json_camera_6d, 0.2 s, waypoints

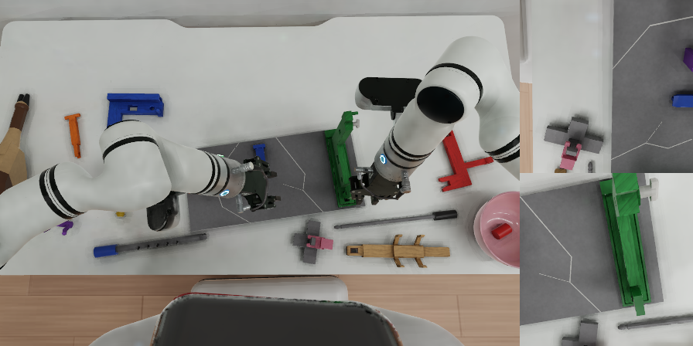R 190 43 708, -3 42 91, 100 1 3, 22. L 19 24 710, 48 13 87, -14 -97 22, 38. Camera 861, -2 -22 -98
{"right": {"position": [0.190, 0.043, 0.708], "rotation": [-0.004, -0.908, 0.420, 1.000, 0.008, 0.027], "gripper": 0.022}, "left": {"position": [0.019, 0.024, 0.710], "rotation": [-0.868, 0.228, 0.441, -0.142, -0.965, 0.219], "gripper": 0.038}}

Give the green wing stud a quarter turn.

{"right": {"position": [0.185, 0.040, 0.711], "rotation": [-0.113, -0.885, 0.451, 0.993, -0.116, 0.021], "gripper": 0.022}, "left": {"position": [0.019, 0.025, 0.710], "rotation": [-0.866, 0.229, 0.444, -0.141, -0.965, 0.221], "gripper": 0.038}}
